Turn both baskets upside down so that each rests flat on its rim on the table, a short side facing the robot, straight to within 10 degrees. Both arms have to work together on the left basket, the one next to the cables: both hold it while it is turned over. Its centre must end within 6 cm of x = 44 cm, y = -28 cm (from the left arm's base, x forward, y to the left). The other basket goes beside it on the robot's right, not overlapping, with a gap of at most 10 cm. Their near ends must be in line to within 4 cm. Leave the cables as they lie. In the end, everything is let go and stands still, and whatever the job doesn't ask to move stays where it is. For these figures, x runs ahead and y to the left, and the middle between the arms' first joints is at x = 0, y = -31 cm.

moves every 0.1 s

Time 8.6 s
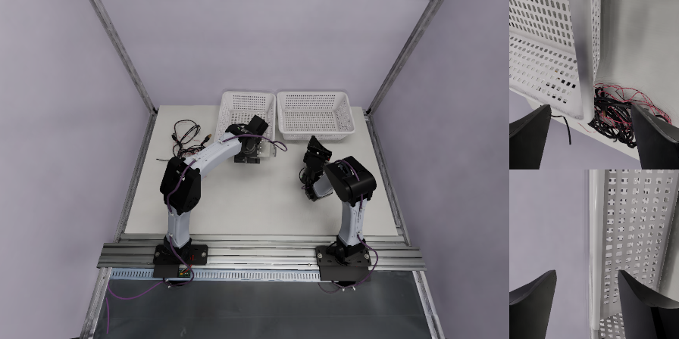C560 R566716411541504591501600496057 L486713396502589546494546411070

R502502518500505500500 L500537525
R507504520499504500500 L501531525499500499500
R512504524498504500500 L503527524
R517503532499503500500 L504523522
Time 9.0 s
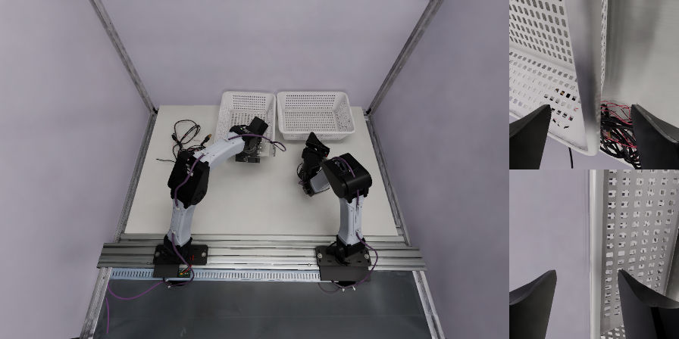C560 R567716416544503590500600496057 L486721403500589546494546412070

R522505536 L501523518
R520507533 L500517510499501499460
R515507529497498499500 L500510506499501498460
R507505522498497499500 L500507504499501498460
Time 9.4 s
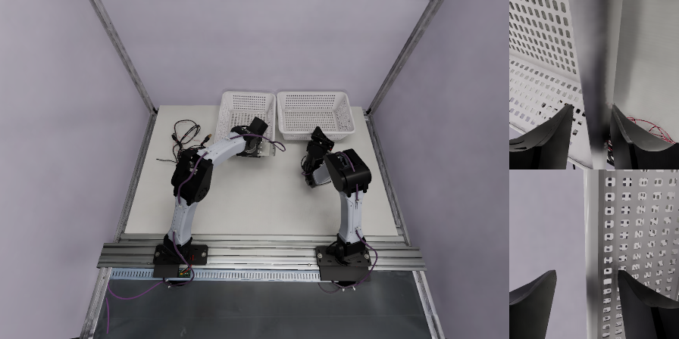C560 R574718425547504588500600496057 L487725406501588547493547412030

R502502516498497499500 L499507502498500498467
R500501511499498499460 L498508502498500498472
R500500508499498499460 L498508501498499499489
R500498507499498499460 L497507502498499499493
